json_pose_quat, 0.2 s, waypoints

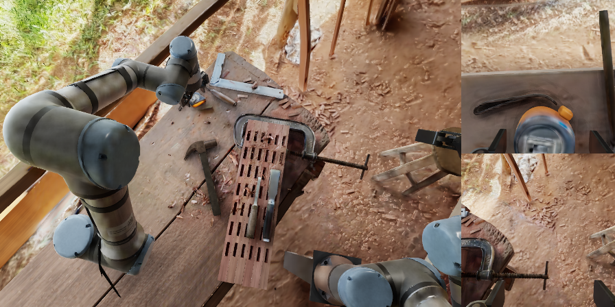R 376 -460 413, 45 0 -89, -1 -100 -1, 87. L 571 205 25, 0 0 -100, 85 -53 0, 82. Camera 80 -26 1013, 28 5 -96, 18 -98 0
{"right": {"position": [0.376, -0.460, 0.413], "rotation": [0.001, -0.972, 0.008, -0.233], "gripper": 0.087}, "left": {"position": [0.571, 0.205, 0.025], "rotation": [0.000, -0.875, -0.485, 0.000], "gripper": 0.082}}

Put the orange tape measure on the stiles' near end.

{"right": {"gripper": 0.088}, "left": {"position": [0.570, 0.205, 0.021], "rotation": [0.001, -0.874, -0.485, 0.002]}}
